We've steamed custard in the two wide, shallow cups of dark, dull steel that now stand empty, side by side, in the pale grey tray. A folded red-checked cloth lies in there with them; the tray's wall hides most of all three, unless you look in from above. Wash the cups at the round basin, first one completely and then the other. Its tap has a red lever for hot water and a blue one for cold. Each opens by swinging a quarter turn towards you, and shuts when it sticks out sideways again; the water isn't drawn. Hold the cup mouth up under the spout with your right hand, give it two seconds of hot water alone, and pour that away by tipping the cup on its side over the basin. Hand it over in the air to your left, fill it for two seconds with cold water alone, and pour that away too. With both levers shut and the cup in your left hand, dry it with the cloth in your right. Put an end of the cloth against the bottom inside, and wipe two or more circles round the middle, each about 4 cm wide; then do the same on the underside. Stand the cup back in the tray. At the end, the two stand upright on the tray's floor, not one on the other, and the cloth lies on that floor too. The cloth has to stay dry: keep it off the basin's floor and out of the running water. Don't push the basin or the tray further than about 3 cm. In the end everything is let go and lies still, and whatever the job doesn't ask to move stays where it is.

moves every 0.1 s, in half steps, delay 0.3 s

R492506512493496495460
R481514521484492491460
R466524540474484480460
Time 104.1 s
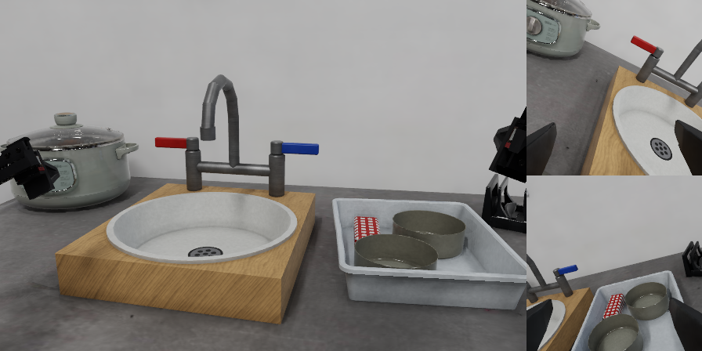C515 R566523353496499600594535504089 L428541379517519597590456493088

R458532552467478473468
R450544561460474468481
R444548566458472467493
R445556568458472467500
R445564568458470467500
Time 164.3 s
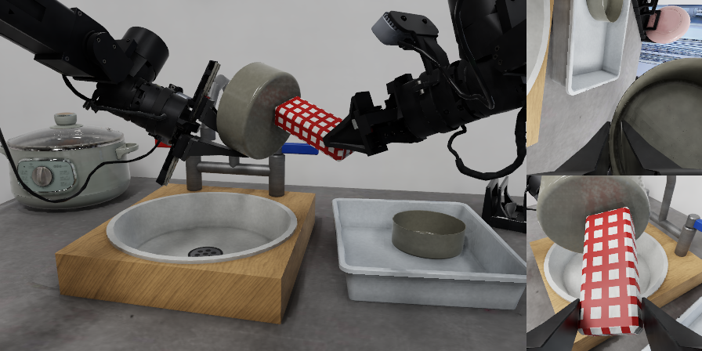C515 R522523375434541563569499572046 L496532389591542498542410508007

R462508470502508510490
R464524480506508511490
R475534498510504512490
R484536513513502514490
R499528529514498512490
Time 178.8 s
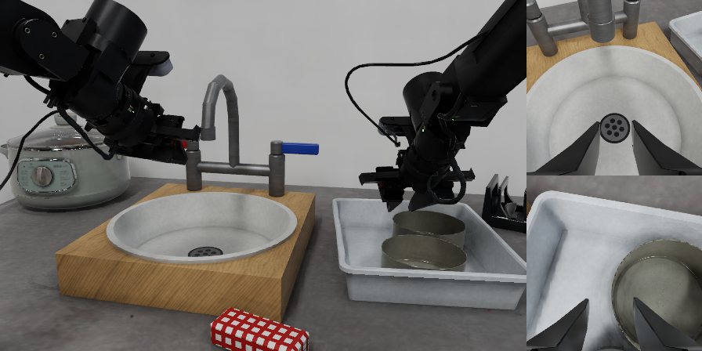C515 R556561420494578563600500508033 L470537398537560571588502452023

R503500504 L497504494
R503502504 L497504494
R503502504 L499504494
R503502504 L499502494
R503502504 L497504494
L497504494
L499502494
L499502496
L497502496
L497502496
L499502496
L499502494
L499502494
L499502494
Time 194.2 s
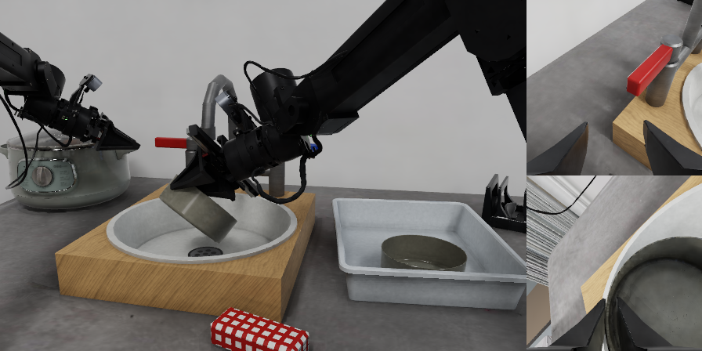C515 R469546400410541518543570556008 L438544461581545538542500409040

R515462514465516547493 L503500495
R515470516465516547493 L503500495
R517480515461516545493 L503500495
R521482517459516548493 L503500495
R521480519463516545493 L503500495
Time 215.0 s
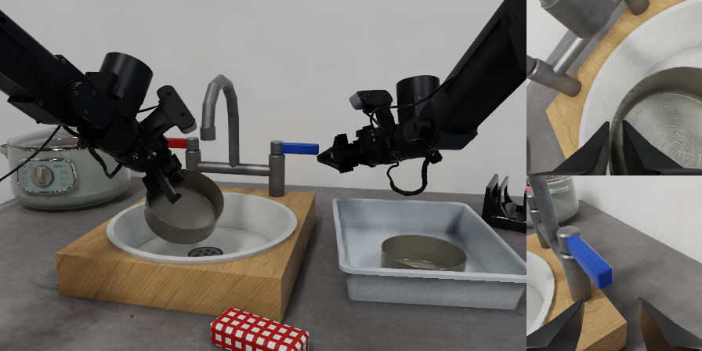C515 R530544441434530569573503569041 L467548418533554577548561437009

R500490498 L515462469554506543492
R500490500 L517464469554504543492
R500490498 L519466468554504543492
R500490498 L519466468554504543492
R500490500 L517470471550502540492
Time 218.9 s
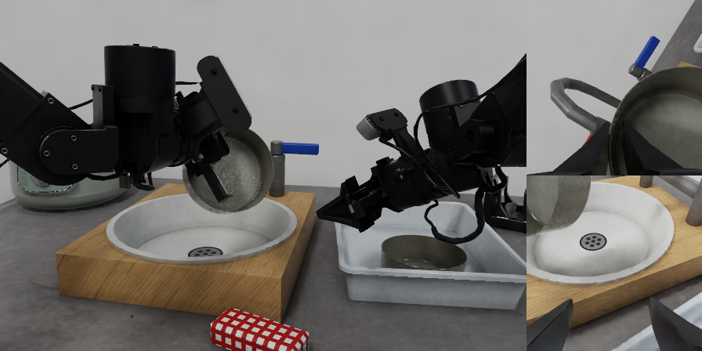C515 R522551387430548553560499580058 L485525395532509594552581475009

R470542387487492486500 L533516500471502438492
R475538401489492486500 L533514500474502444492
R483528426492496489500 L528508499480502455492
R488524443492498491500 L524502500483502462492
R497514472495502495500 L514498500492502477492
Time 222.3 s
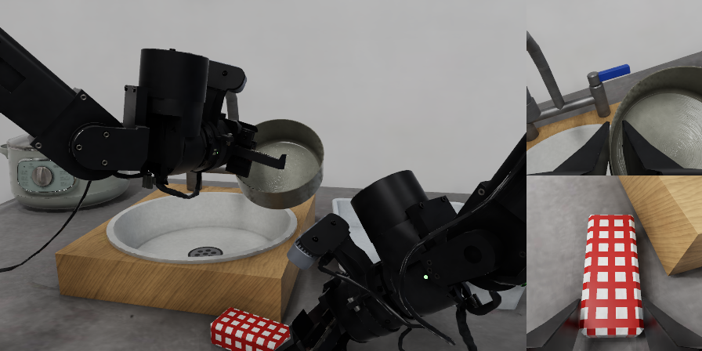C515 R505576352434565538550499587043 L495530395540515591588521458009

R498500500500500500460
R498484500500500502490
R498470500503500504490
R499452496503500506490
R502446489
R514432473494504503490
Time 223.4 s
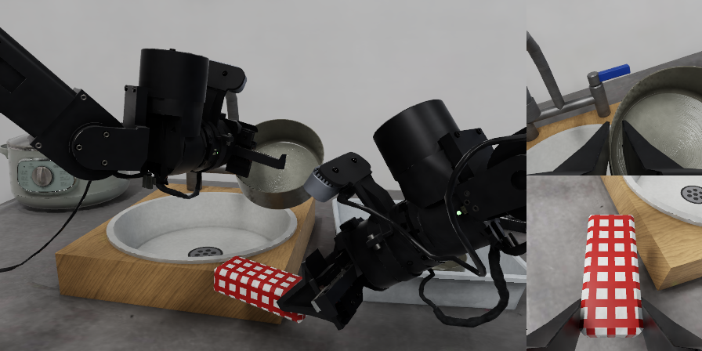C515 R508556348432561541554503584042 L495530395540515591588521458009

R550428485448554519490
R547428488450554519490
R537432494450552519490
R532436497450552519490
R523444504449552521490 L503506495501500496492
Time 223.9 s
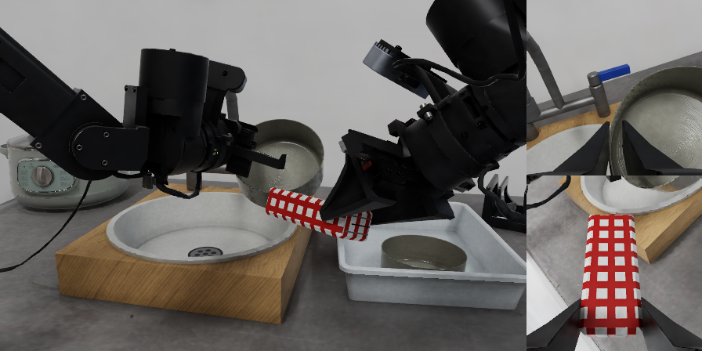C515 R518535344440567544578537551042 L495530395540515591588521458009

R515450507449550521490 L507514491503500493492
R504454513449548521490 L515524479504502485492
R495458519449548521490 L520528472504500479492
R485468529449548521490 L526522465506500475492
R478474534449548521490 L526514463508500474492
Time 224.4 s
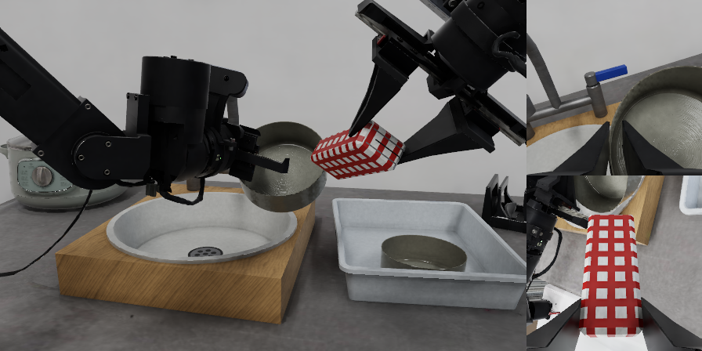C515 R524520346446574540581559498042 L496531394541513591589518458009

R471486544447548521490 L519506470506500479492
R468494548447548523490 L512502478504498485492
R470514548456540518490 L502500489501498492492
R474526547466530514490 L499502496
R484530537481518509490
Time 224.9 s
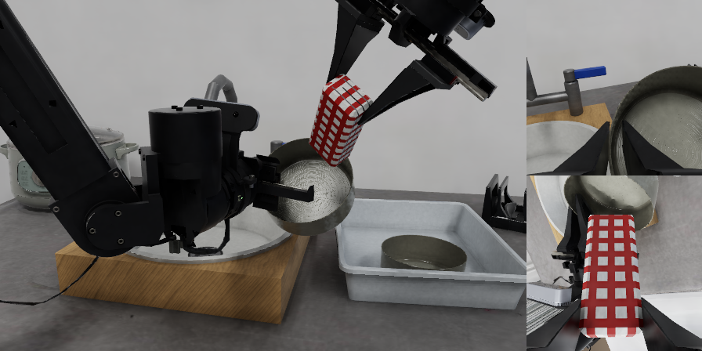C515 R519514354447580529559560446042 L503536386543502590590506457009

R491528530493510505490
R495516517
R498508511
R501502504
hold
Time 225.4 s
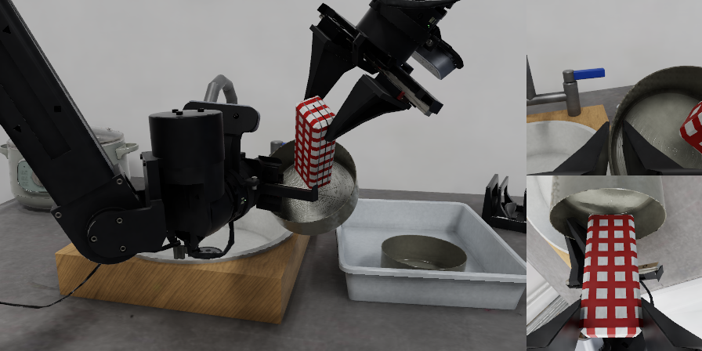C515 R514520362445580523543551426042 L503536385542501591591504458009

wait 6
R505514507504500499490
R510528512508500499490
R517532515512502498490
R521530517516502497490
R522516523513506494490
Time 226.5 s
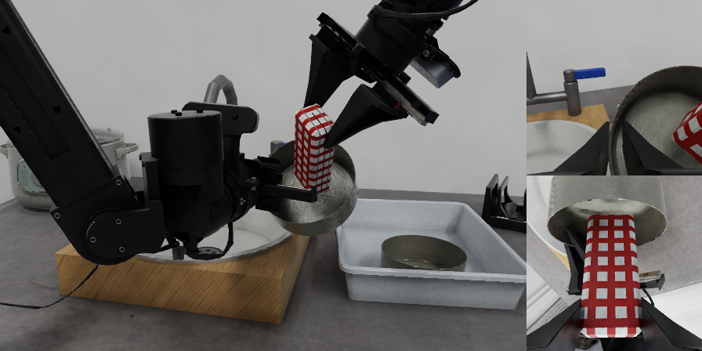C515 R515522363445580524543551426042 L503536385542501591591504458009

R523506528510508490490
R514494536504508489490
R510488545502510486490
R497486543494508491490 L504498497
R488484539489506496490 L505498495
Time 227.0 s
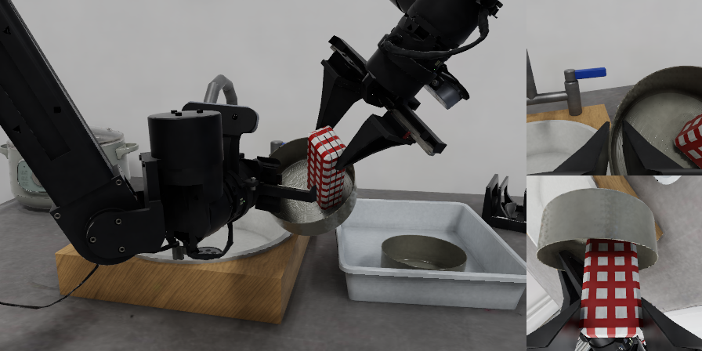C515 R518527367447580530542555428042 L503536386541501591591504459009

R482494527487500506490 L505496495
R478504516486494513490 L507496495
R486518498491488516490 L509494494502506498493
R492528487495484517490 L511490494503506495493
R506536477502486514490 L509490494503504495493
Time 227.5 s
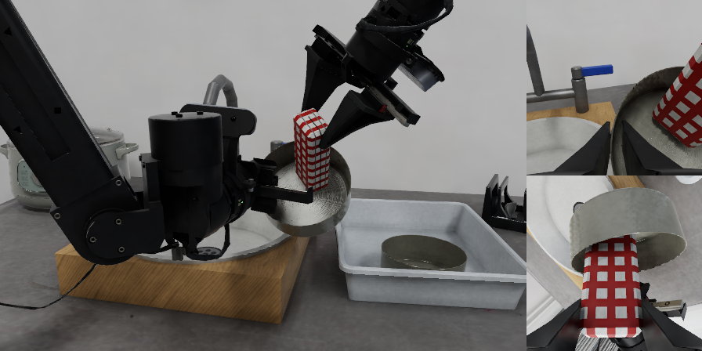C515 R514524374447581524541550423042 L501537387539502592592505461008

R515536471508488513490 L506488497501504496493
R527528471514496502490 L504488497
R532520476519504493490 L504488497
R536508488521512482490 L502490500
R536500498521516478490 L500492502
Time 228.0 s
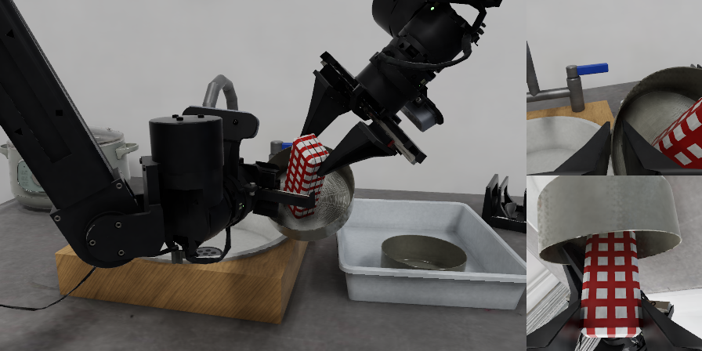C515 R514531368434573516542554427042 L502538386541502591591506459008

R525488516514518475490 L500494502
R517482526508520476490 L500494502
R504474536501518482490 L500494502
R497472541495518485490 L500494500
R486476539488510492490 L502494500
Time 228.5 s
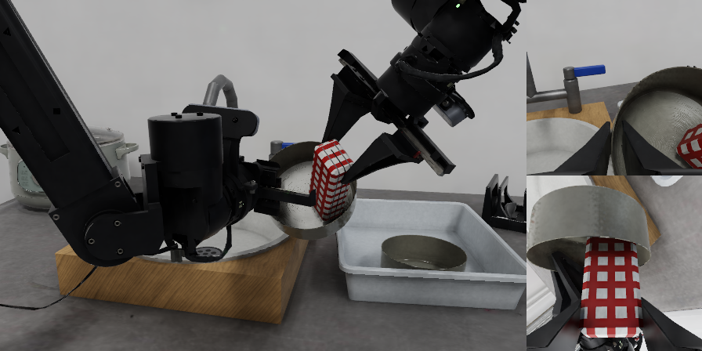C515 R519530366444577530543558431042 L503537385542502591591505458008

R481480534484506499490 L502494500
R479494520483498507490 L504494497
R478502512484492515490 L507494495
R484514499491486518490 L509492494
R491528485495484519490 L509492494
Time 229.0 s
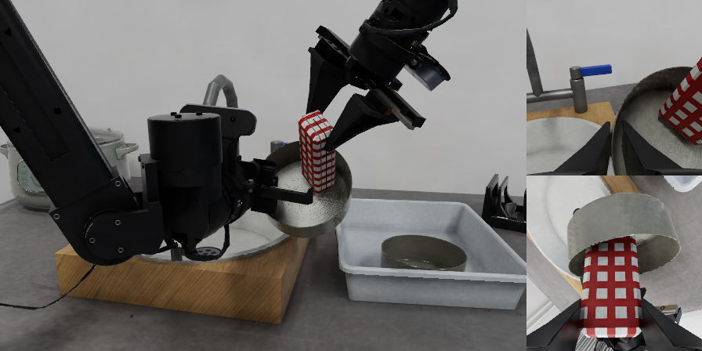C515 R516524374449582526542550424042 L501537386539502592592505460008

R504536475502486514490 L509492494
R515536471508488511490 L508490497503502495493
R526528473516496501490 L506490497
R532520476521504492490 L502490500
R534506488522510484490 L500490500
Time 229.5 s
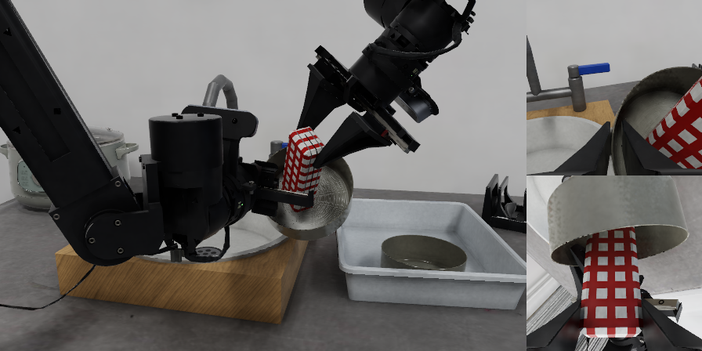C515 R513529370435575515542551425042 L502538386541503591591506459008

R534500498519516479490 L500492502
R525490514514518477490 L498494502
R519480525508520476490 L498494502
R506474537501520480490 L500496502
R497472541495518485490 L500496500
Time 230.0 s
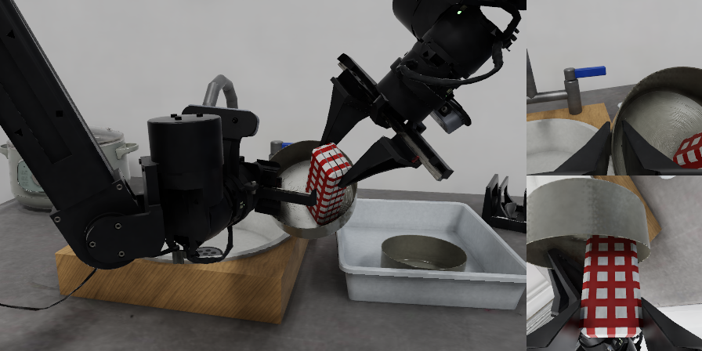C515 R519532365441576527543558431042 L503537385542501591591504458008

R486478539488510492490 L502494500
R482480536486504498490 L504496499
R479492522485498507490 L506496497
R478502512484492515490 L509494494500506498493
R485516496489488518490 L511494494500506498493
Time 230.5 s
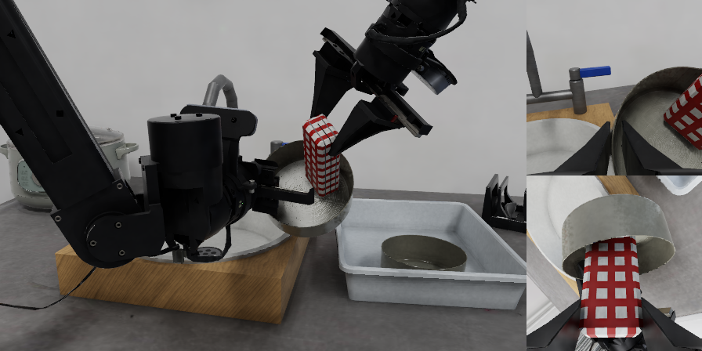C515 R517525373450582529542552426042 L501537386539501592592505461008

R491528485493484519490 L509492494502506498493
R504534475502486514490 L508490497501506496493
R513536471510488510490 L506488497501504496493
R526528473516496501490 L506488497
R532520476521502492490 L502490498
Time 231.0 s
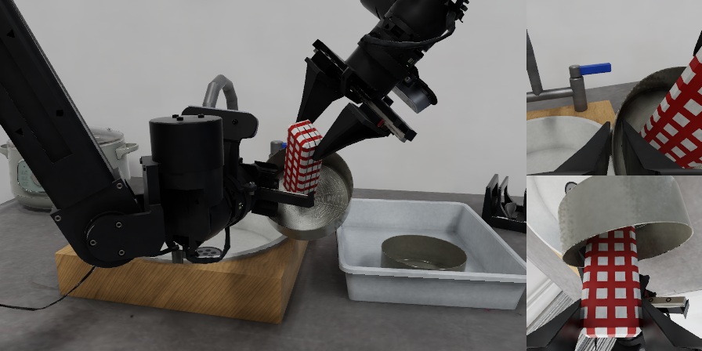C515 R513528372438577516541550424042 L502538386540502592591506460008

R534506488522510484490 L500492500
R536498498519516479490 L500492502
R525488514514518477490 L500494502
R519480525508520476490 L498496502
R503474528501518482490 L500494502
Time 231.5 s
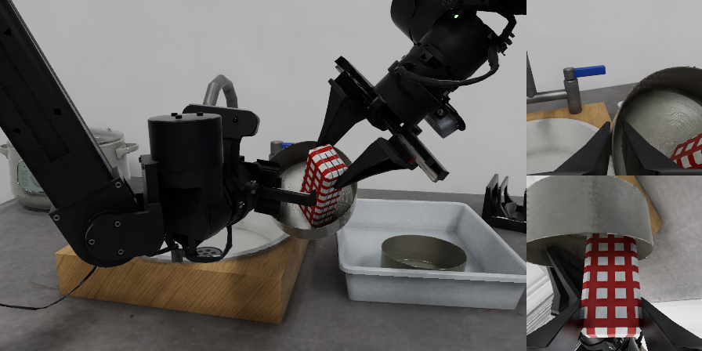C515 R518532365438575524543558430042 L503537385542502591591505458008

R492472524494514489490 L500496500
R480476503489504498490 L500496500
R473480484489498506490 L500496500
R479486471491496508490
R487488470495496507490
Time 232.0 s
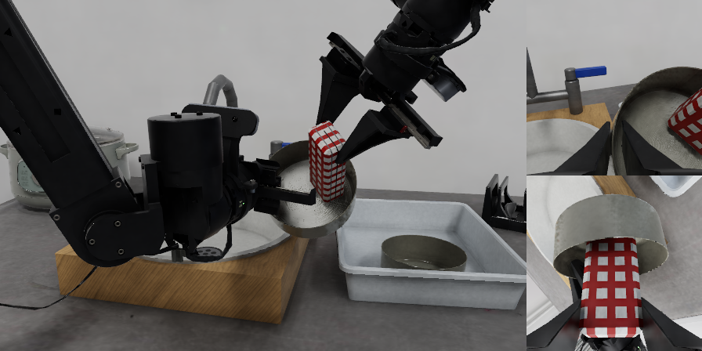C515 R518526370450580532542555428042 L503537385542501591591505458008

R494492479
R498496488
R499500494
R499500496
hold
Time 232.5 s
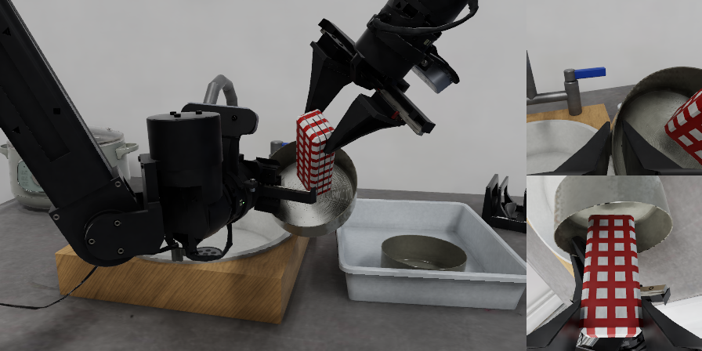C515 R515523366446579528542554427042 L503536385542501591591504458008

R499500496
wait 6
R498488486
R496474474
R508456462508496497490 L493504505491502495493
R523446457515492493490 L485510509483502493493
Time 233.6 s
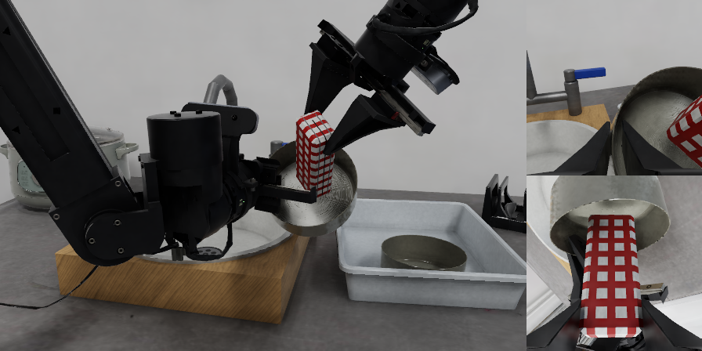C515 R514523365446580527542553426042 L503536385542501591591504458008

R539470469532480484490 L472520513467504485493
R548500484545472480490 L464532514455508483493
R550522497555468476490 L458538517444510479493
R547520504559466478490 L460544513439510476493
R540518509561464477490 L465544508435510475493
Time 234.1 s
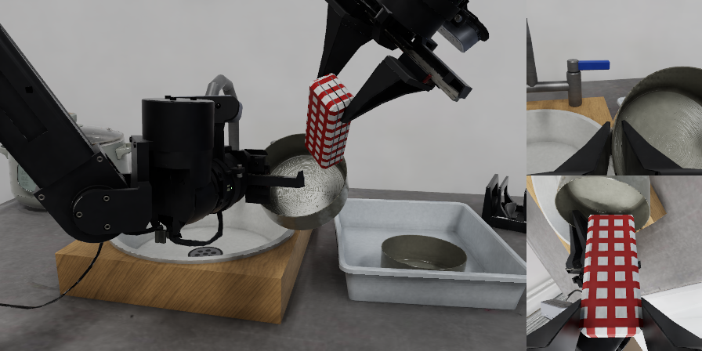C515 R518514356446578533550561438042 L499537387544510589590492457008

R536518510559464478490 L470536505435510475493
R527520514559462478490 L476526502434510473493
R519520515559460480490 L479522497436510472493
R509522517559460480490 L485516493436510472493
R503522518559460480490 L488512490436510472493
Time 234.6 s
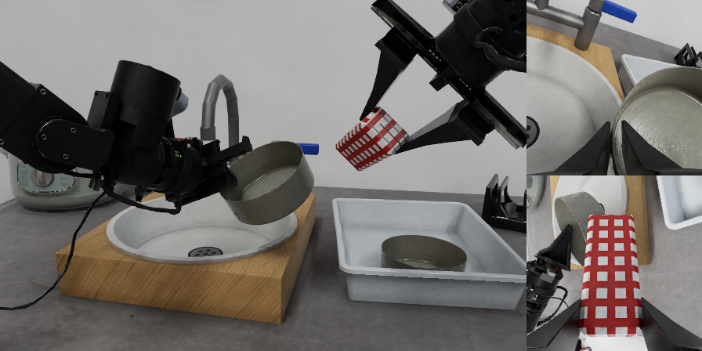C515 R529521356448569550572567481042 L490543391554540574582454465008

R496522521562458481490 L494504487436510470493
R490524524562458481490 L497502484436508470493
R482524525561458479490 L503496481438508472493
R476524526561458479490 L505490481438508472493
R471522529560458482490 L506486479443508473493
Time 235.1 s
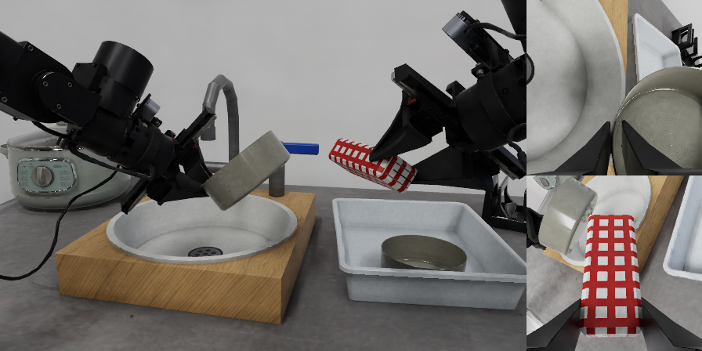C515 R531530358441555559579553530042 L485545391568557547567426493008

R469522530560458482490 L508484478447508475493
R463514531556462484490 L509486480458508481493
R459506531550468485490 L507486485469506485493
R458494530537478492490 L504492489482504491493
R462486525526486496490 L503496493493502495493
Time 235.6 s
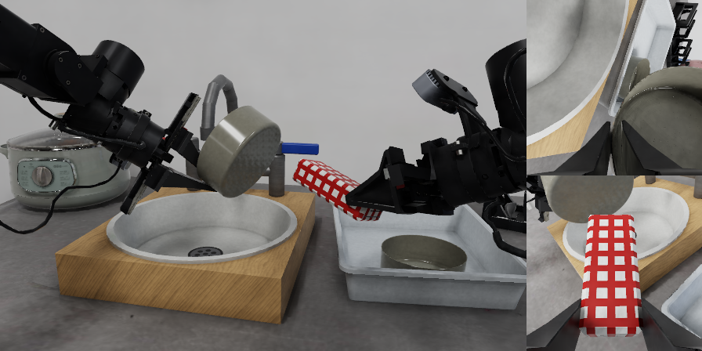C515 R525540364429541557569522569042 L486543387581556518550418528008

R478486516514492498490 L502498498
R493488509508498499490
R499492504
R500494502
R500496502
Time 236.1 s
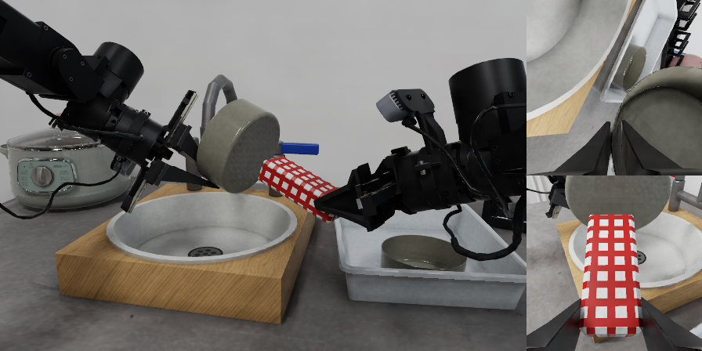C515 R518540369424535554559504581042 L487541386584553512546419536008

R500496502
R500496502
R500496502
R498494502
R498496502
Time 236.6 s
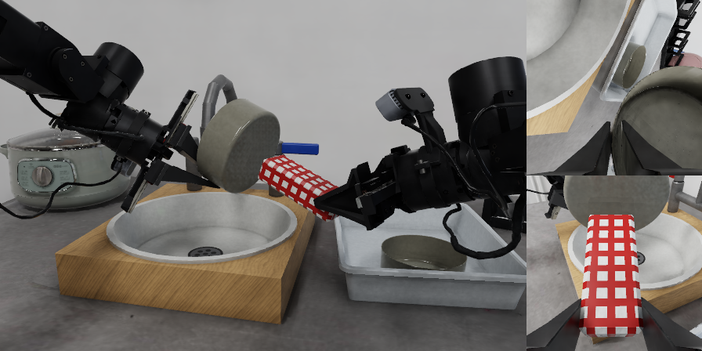C515 R518540369424535554559504581042 L487541386584553511546419536008

R500496502
R500496502
R500496502
R500496502
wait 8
R498492511499498496490
R496486523497498492490
R495480529494496491490
R495482529492496489490
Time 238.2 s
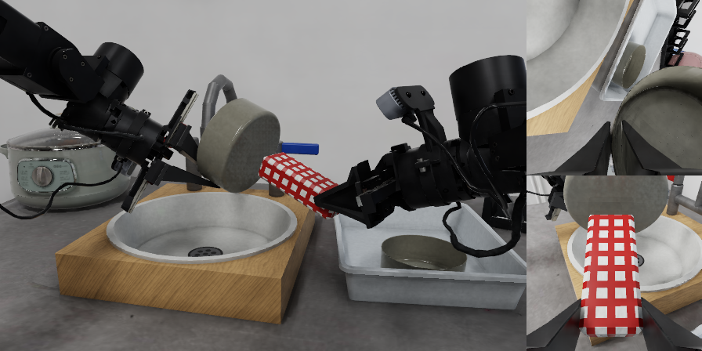C515 R518539370424534555559503581042 L487541386584553511546419536008

R495470517492498489490
R494460503492500491490
R486466488493504495490
R474472478493506497490 L501502496
R466494469496506503490 L501502496
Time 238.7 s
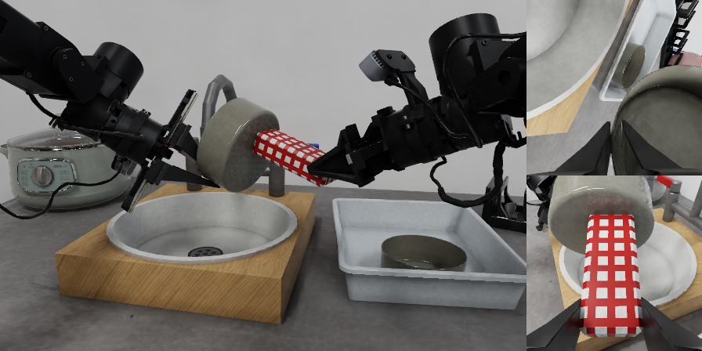C515 R516531376425541552557501582042 L487541386584553511546419536007

R461512464499506508490 L502502498
R463530472504502513490 L503504495
R470538491506502513490 L503502495
R484538511510498512490 L503502495
R494536525510496512490 L503500493
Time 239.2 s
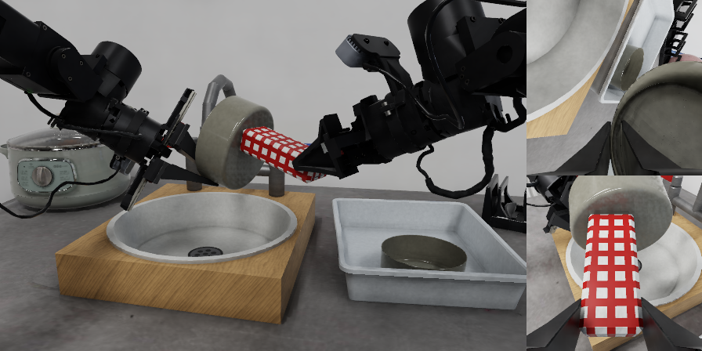C515 R512531371429544555563502578042 L486541387584553512546419536007

R508520537510492508490 L505498491
R516506544511490504490 L505498491
R523484541508488499490 L505498491
R527468536505488495490 L505498491
R524454520501492492490 L503500491
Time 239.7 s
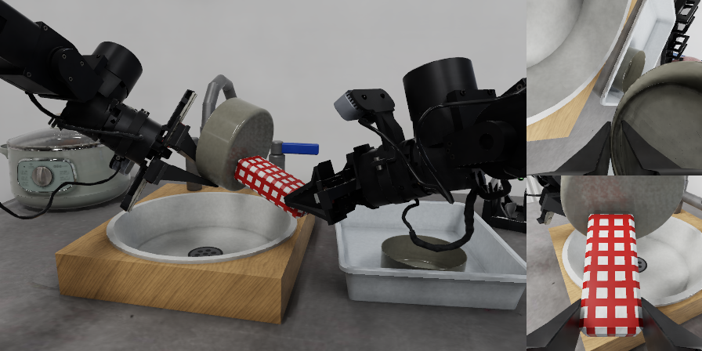C515 R511541375425537555560504580042 L486541387583553513546419536007

R517448507498494490490 L503502491
R506446487497498492490 L503502491
R495446472495502495490 L501504492
R481462461495506497490 L501504492
R472474454496508501490 L499506496
